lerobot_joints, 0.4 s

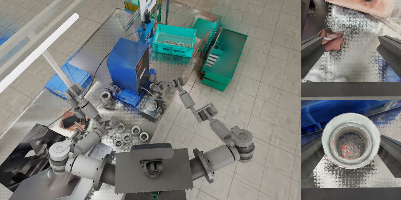R joints 151 -91 -96 -41 22 64 -16, 689 -49 37, 45 36 -82, 63 -78 1, 70. L joints 25 107 -132 -103 63 139 -45, 388 476 138, -3 -1 -100, 100 -1 -2, 74. Camera -142 -1 1390, 46 -1 -89, -6 -100 -2
{"right_j1.pos": 151.0, "right_j2.pos": -90.6, "right_j3.pos": -96.4, "right_j4.pos": -40.9, "right_j5.pos": 22.5, "right_j6.pos": 63.9, "right_j7.pos": -16.4, "right_grip.pos": 94, "left_j1.pos": 24.8, "left_j2.pos": 107.1, "left_j3.pos": -131.9, "left_j4.pos": -103.0, "left_j5.pos": 62.5, "left_j6.pos": 139.4, "left_j7.pos": -44.9, "left_grip.pos": 100}

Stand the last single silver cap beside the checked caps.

{"right_j1.pos": 148.7, "right_j2.pos": -90.6, "right_j3.pos": -96.6, "right_j4.pos": -49.0, "right_j5.pos": 21.5, "right_j6.pos": 68.6, "right_j7.pos": -13.8, "right_grip.pos": 87, "left_j1.pos": 24.8, "left_j2.pos": 107.1, "left_j3.pos": -131.9, "left_j4.pos": -103.0, "left_j5.pos": 62.5, "left_j6.pos": 139.4, "left_j7.pos": -44.9, "left_grip.pos": 100}
